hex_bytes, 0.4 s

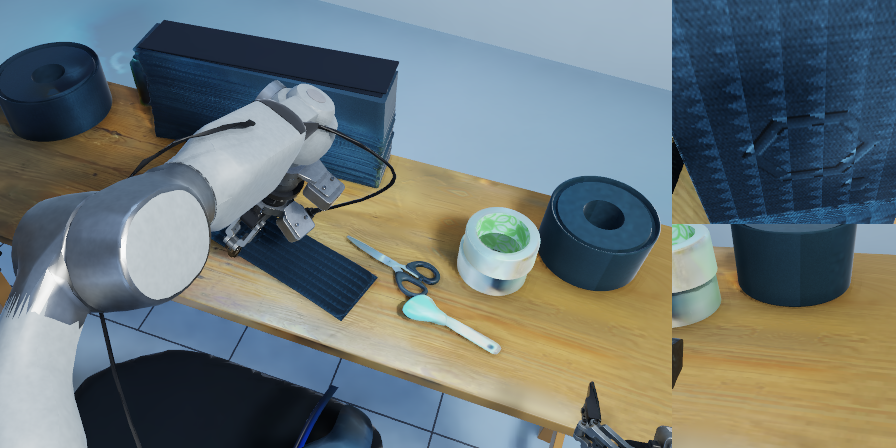R 340 658 318, 21 26 94, 98 1 -22, 100. L -139 783 654, -33 92 19, -57 -3 -82, 100. Camera 785, 0 75 66, 100 0 0

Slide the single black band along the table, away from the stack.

8008008008008008000008077F380C88280A7D82AC
